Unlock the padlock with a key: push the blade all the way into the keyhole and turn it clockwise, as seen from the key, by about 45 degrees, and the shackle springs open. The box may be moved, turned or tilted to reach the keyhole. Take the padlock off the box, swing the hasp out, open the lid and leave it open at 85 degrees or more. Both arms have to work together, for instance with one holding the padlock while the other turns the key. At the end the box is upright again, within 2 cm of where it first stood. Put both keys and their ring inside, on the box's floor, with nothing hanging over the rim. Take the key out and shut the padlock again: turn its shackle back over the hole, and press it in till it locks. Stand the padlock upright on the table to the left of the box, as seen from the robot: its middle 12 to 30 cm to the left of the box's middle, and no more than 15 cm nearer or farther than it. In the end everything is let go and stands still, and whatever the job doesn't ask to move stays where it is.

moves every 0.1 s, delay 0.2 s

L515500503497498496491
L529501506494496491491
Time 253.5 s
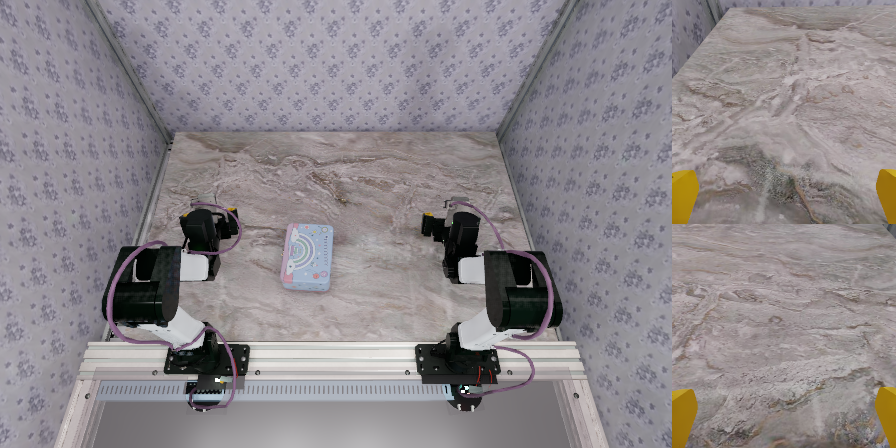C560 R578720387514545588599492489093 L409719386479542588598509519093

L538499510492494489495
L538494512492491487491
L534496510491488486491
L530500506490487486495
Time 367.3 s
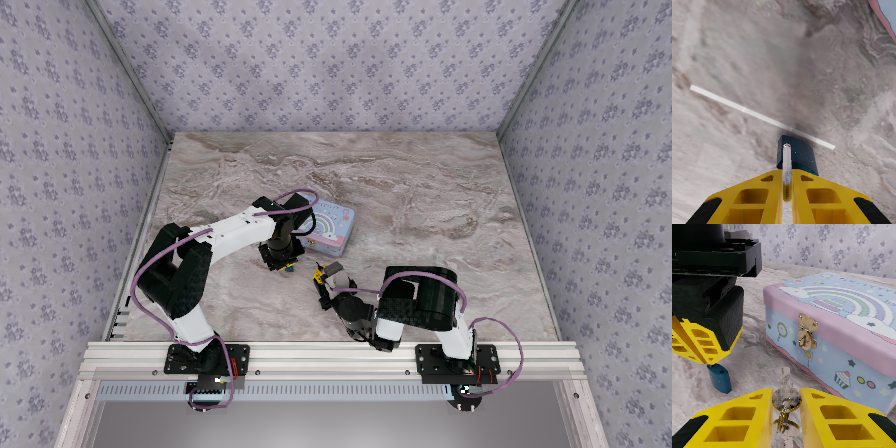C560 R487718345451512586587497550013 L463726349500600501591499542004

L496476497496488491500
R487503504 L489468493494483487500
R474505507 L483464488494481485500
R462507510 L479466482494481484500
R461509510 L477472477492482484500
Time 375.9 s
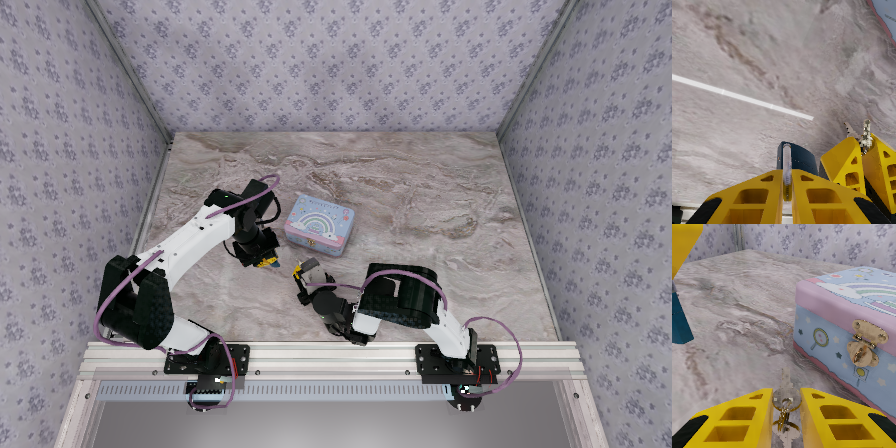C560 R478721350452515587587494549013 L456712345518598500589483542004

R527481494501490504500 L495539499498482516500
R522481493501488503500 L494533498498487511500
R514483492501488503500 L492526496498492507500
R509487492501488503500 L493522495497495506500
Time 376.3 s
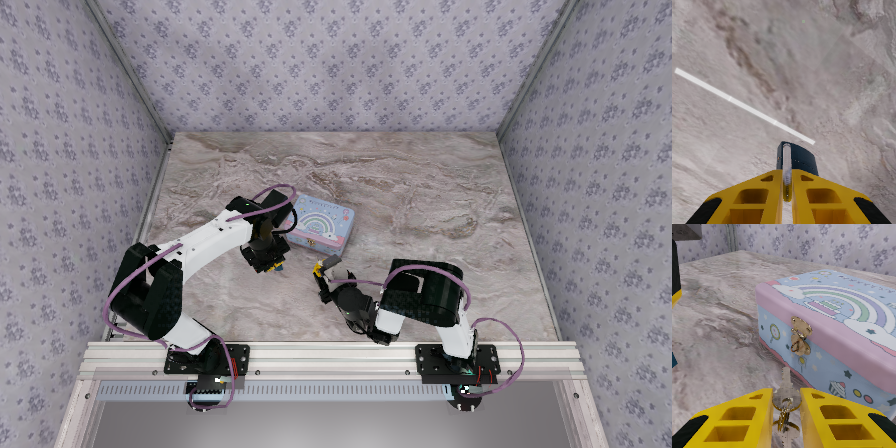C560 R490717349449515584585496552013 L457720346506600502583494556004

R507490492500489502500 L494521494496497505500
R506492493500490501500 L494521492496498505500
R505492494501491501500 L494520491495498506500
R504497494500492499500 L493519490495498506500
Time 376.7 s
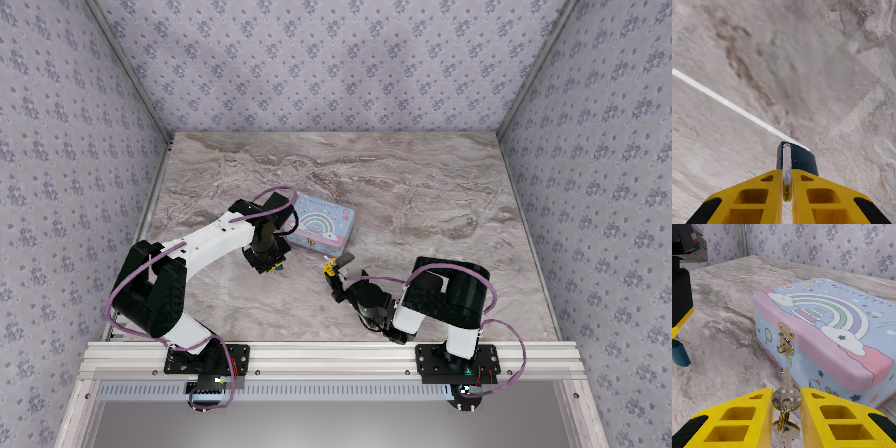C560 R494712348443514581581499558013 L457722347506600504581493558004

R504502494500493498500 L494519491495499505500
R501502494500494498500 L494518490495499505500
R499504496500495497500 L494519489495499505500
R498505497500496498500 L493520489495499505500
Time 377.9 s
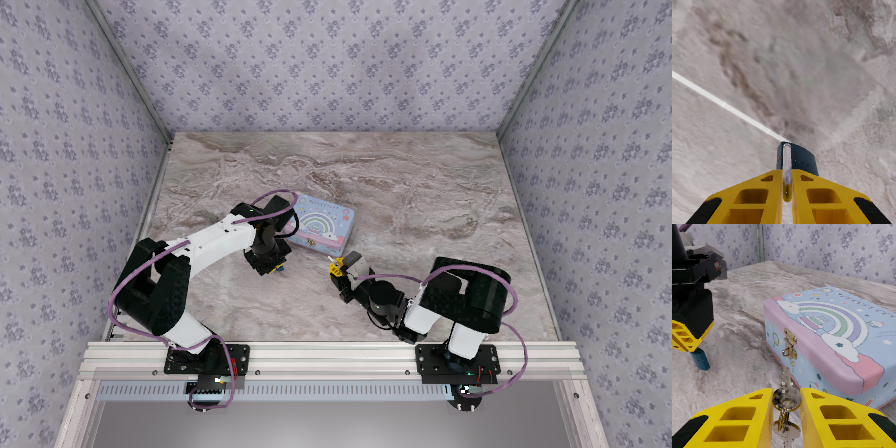C560 R496711346436514576576498565013 L457725347505600505581493558004

L494513490495500505500
L496508493497500503500
L498503496
R500498501 L498502497
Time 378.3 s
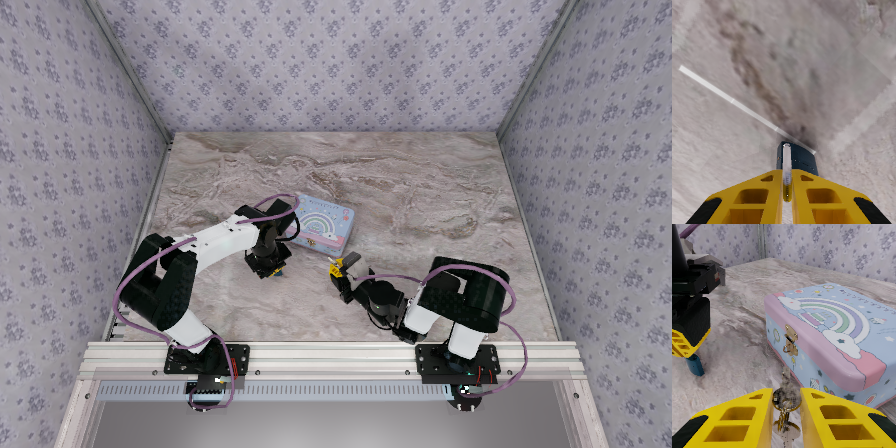C560 R496712346436515576576498565013 L456728345502600501581498559004

L498501497
L498501497
L498501497
L498501497
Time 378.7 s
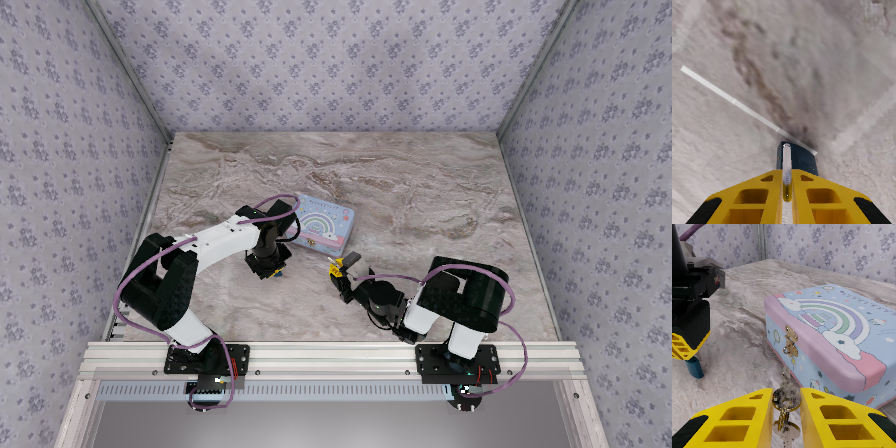C560 R496711346436514576576498565013 L456728345502600501581498559004

L498501498
L498501498
L498501498
L498501498
L498501498
L499502498499500501490
L499503499
L499503499499500501527
L499503499499500501527
L500502499499500501520
L502502501
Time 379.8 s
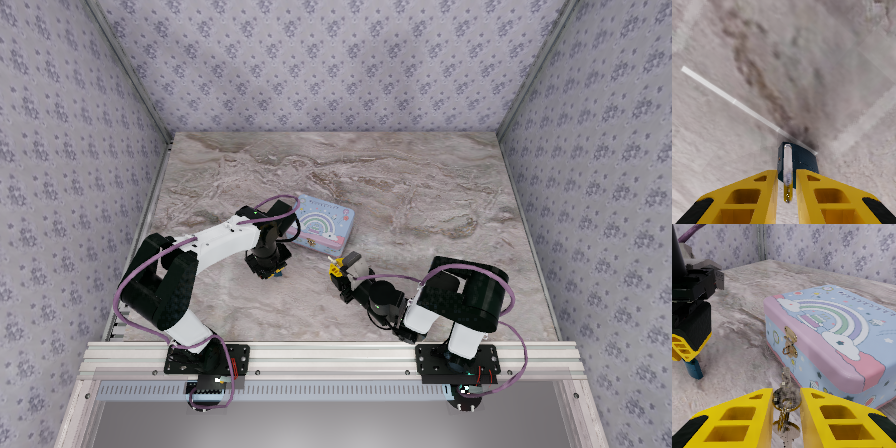C560 R496711346436514576576498565013 L455729344500600500581500559028

L502502501
L502502501
L502494502507503502506
L501487502514506505506
L502479504520509507508
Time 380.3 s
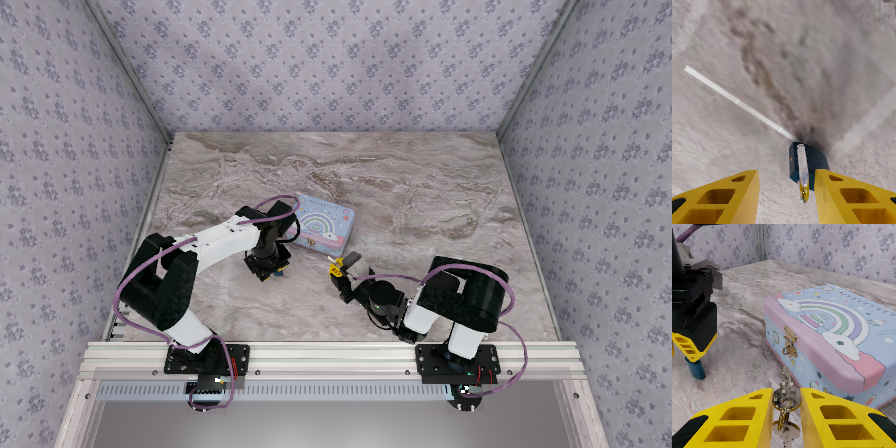C560 R496711346436514576576498565013 L455729344499600501581500559031

L502472507523509507505
L503468512526508506508
L502467513528508506506
L502473507528508506500
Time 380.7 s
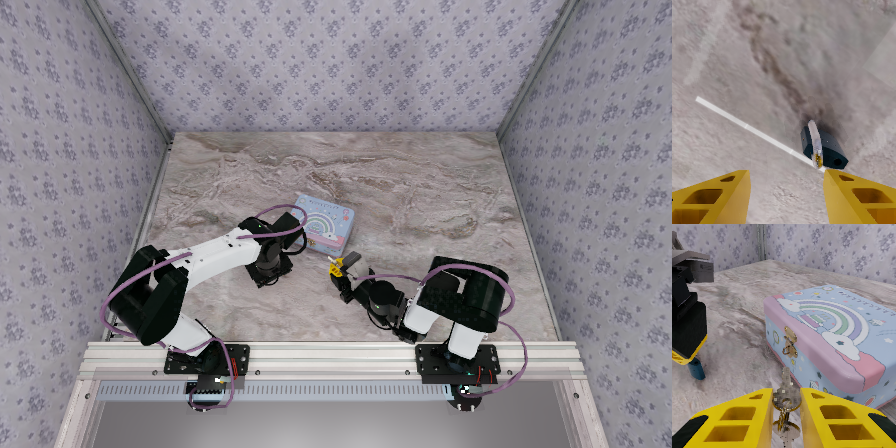C560 R496711346436514576576498565013 L455725341491598517587499548040

L503477503528507506500
L504481499529507506500
L506483498530506505500
L507486500530506504500
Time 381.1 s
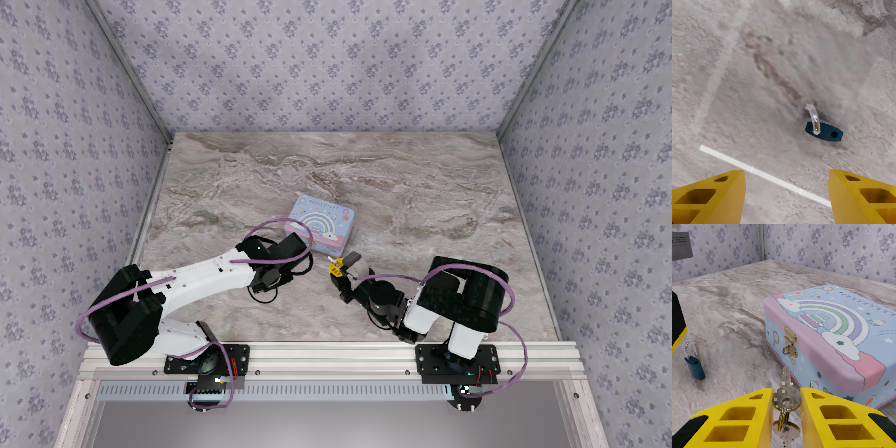C560 R496711346436514576576498565013 L454722337485591539593500536043

L508489502530505503500
L509494507531505502500
L511498510531505501500
L511502512529505501500
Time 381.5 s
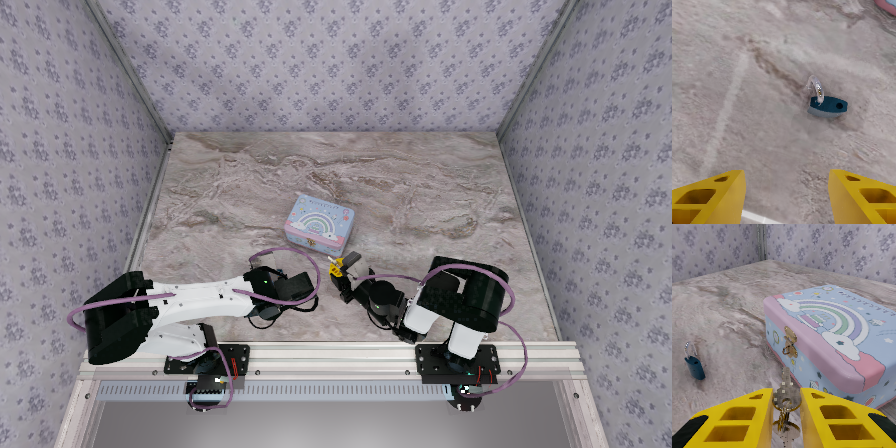C560 R496711346436514576576498565013 L454724332483577561597502524043

L513501512526505499500
L515498512523504497500
L516492511518502495500
L516492509515502495500
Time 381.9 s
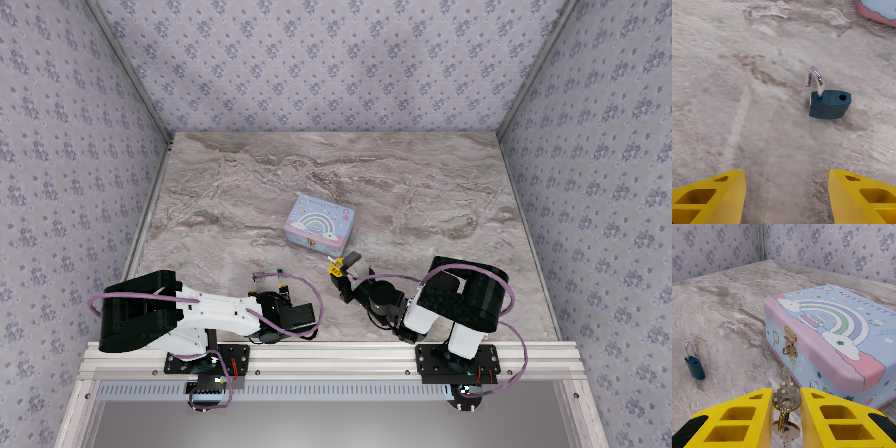C560 R496711346436514576576498565013 L454729332483561577598506516043

L514493508514502496500
L511497506513503498500
L511499505513503499500
L512498505514503498500
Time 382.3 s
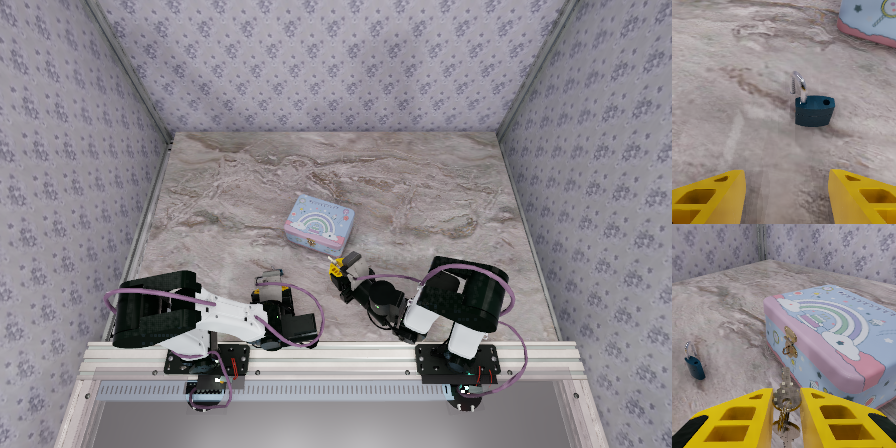C560 R496711346436514576576498565013 L455730333486553584599505514043

L512495505511502497500
L511493505509501495500
L511491505507500495500
L510492505505500496500
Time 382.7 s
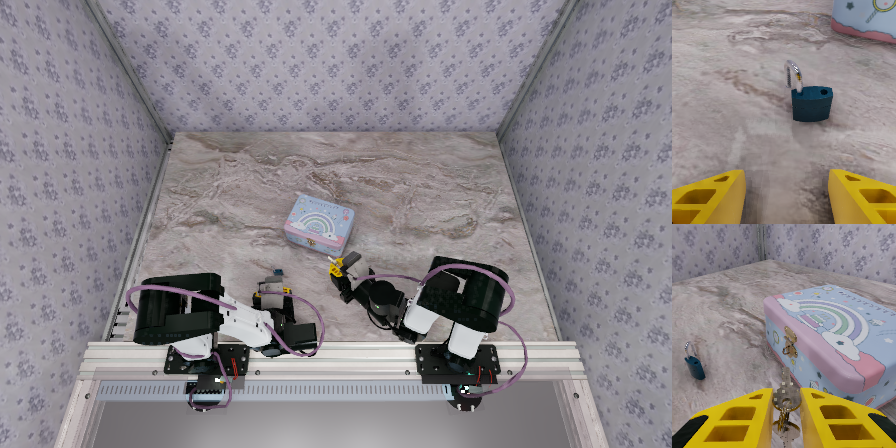C560 R496711346436514576576498565013 L456732333487546588599507511043

L508492504504500497500
L508492504504500497500
L507493503503500497500
L507494503502500497500
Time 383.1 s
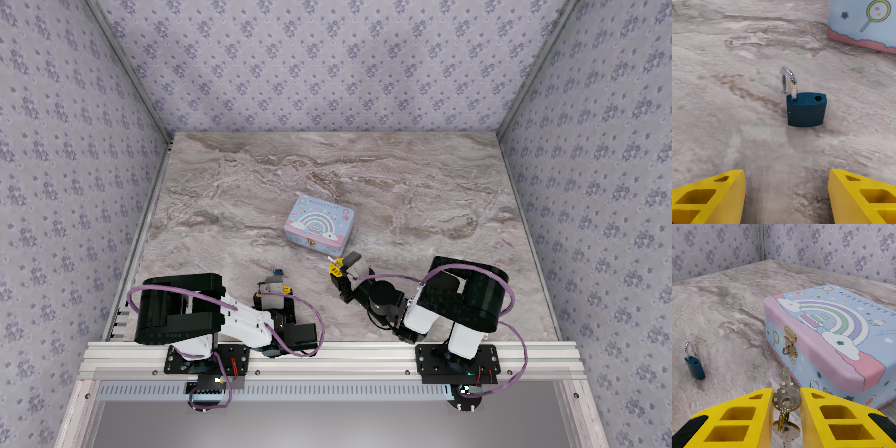C560 R496711346436514576576498565013 L456732334488544589599505511043

L506496502
L506496502
L504497501
L502498501
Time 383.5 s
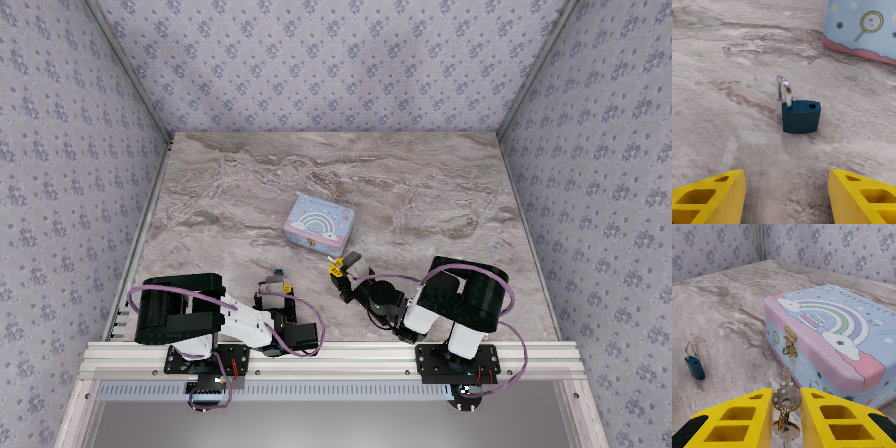C560 R496711346436514576576498565013 L457731334489543590599503511043

hold
hold
hold
hold
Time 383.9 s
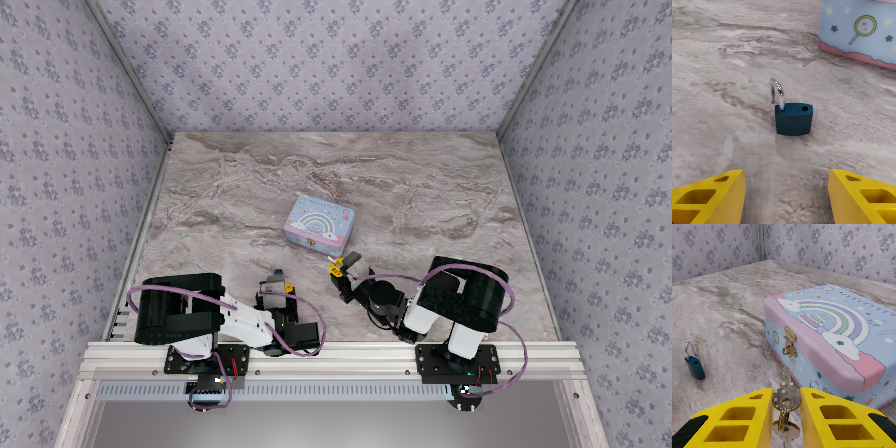C560 R496711346436514576576498565013 L458730334489543590599502511043

hold
hold
hold
L500504506
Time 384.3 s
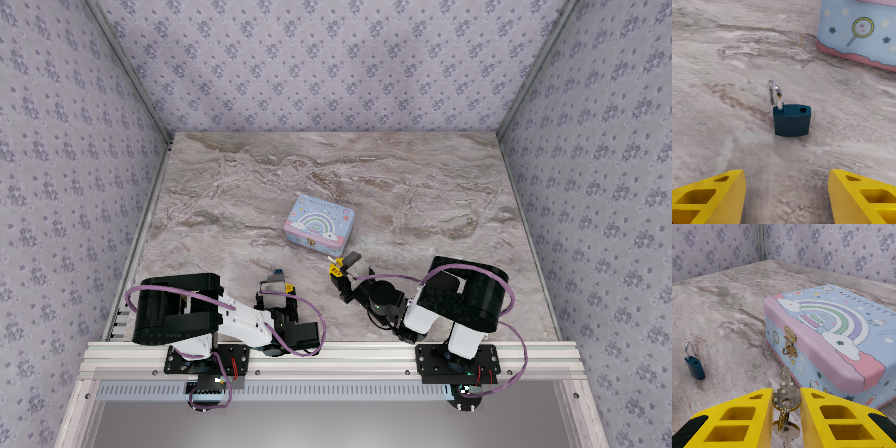C560 R496711346436514576576498565013 L458730334490543590599502511043

L501507512501500501500
L500509517
L498512517501500502500
L498512516501501503495
L499511514500501503495
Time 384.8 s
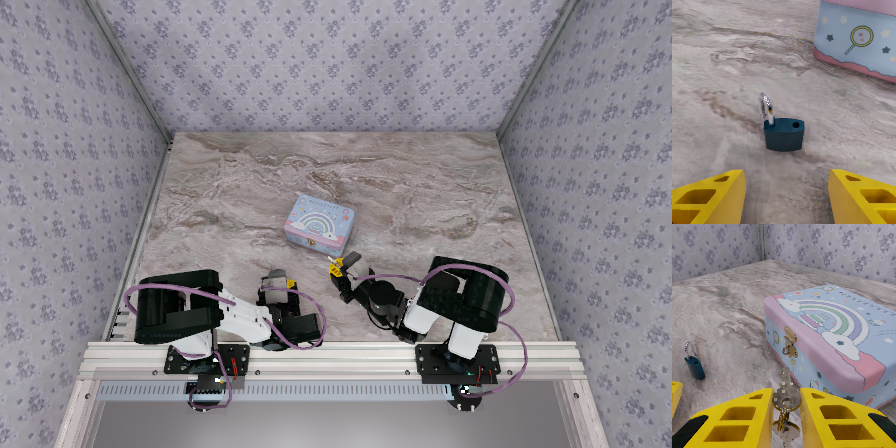C560 R496711346436514576576498565013 L459731339489542590599500512043

L499509509
L499508507
L497509506498502503500
L495511505498501503500
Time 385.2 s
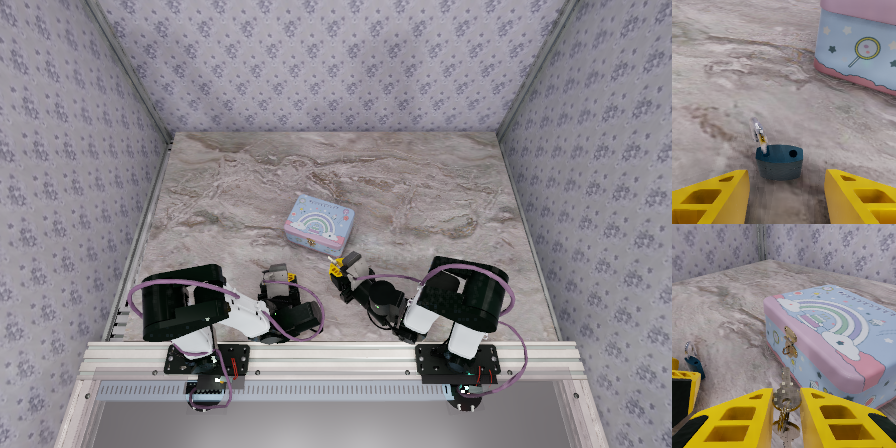C560 R496711346436514576576498565013 L460731343489540591599500512039

L495511504497502503500
L496512504497502502500
L496511504497502502500
L497511504497502501500
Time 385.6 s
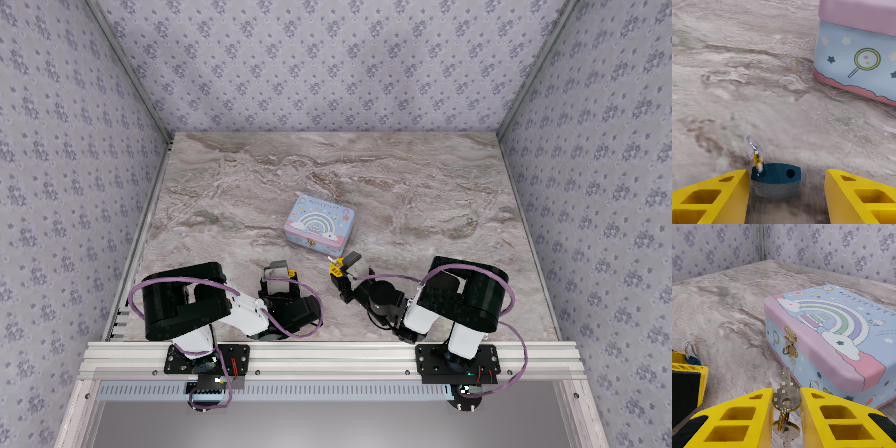C560 R496711346436514576576498565013 L459731345488538592599501513039

L498512501496502501500
L498513499496502501500
L498513498496502501500
L498513497496502501500
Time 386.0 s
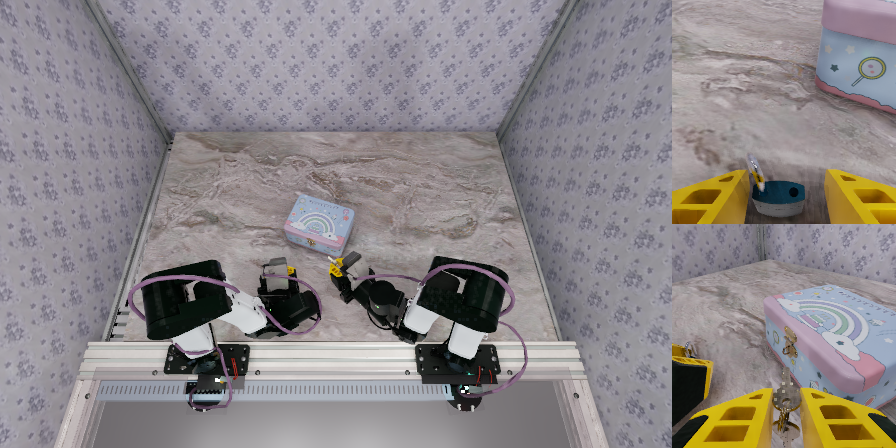C560 R496711346436514576576498565013 L459730347488538592599501513039

L497513497496501501500
L496513497496501502500
L497511497496501501500
L498506498
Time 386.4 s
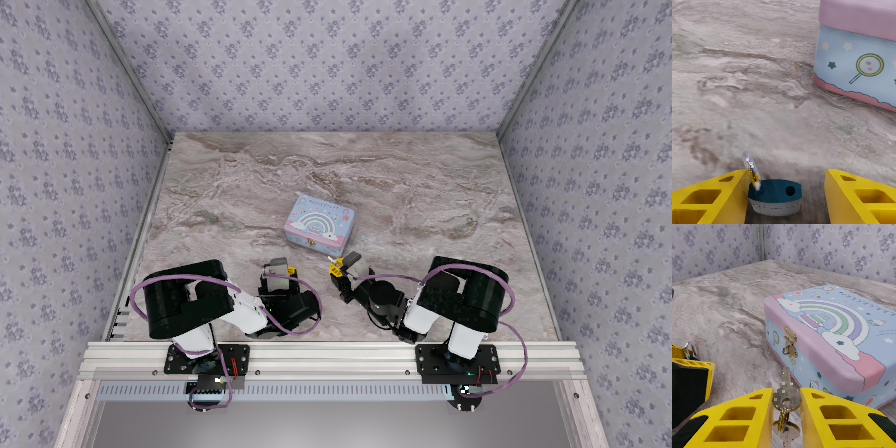C560 R496711346436514576576498565013 L459732347488539591599502512039

L500502499
hold
hold
hold
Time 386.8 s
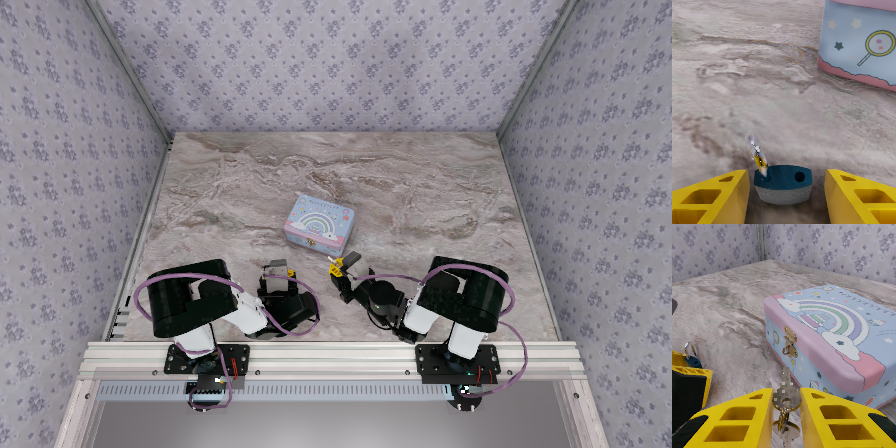C560 R496711346436514576576498565013 L458734346489541590599503511039

hold
L500499501500500500495
L500499501500500500495
L500499500500500500490
L501499500501500500490
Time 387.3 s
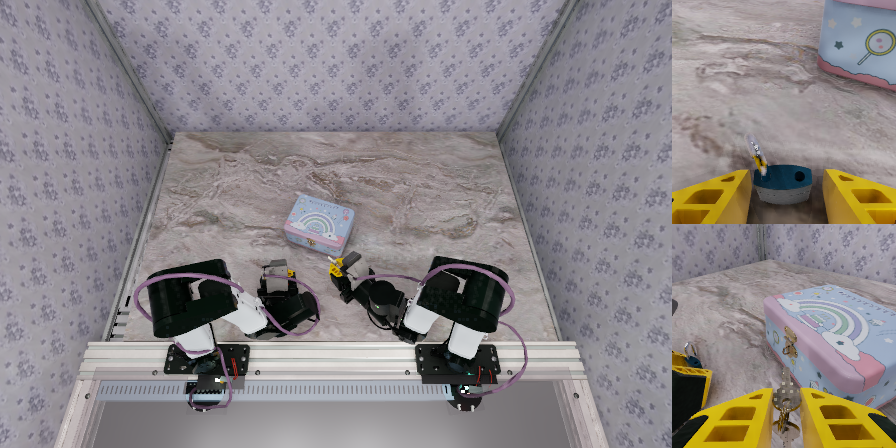C560 R496711346436514576576498565013 L458734346489541590599503511035

L501499500501500500490
L501499500501500500495
hold
hold
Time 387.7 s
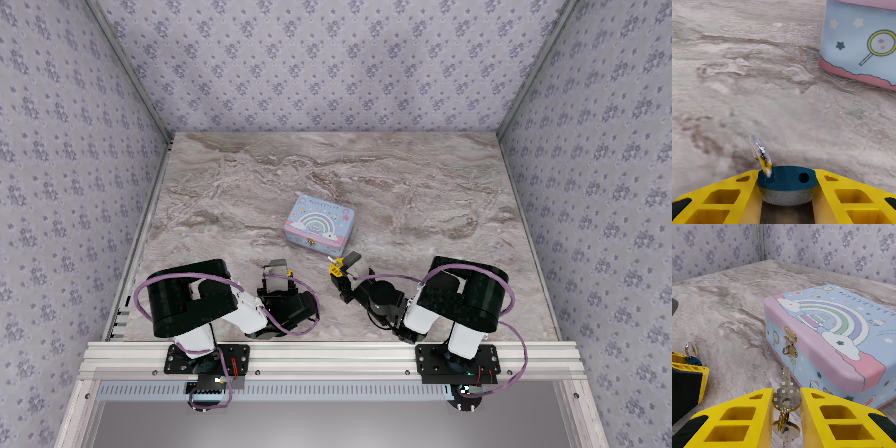C560 R496711346436514576576498565013 L458734346489541590599503511025

hold
L500499500500500500495
L499500500500500500505
L499500500
L500500500
hold
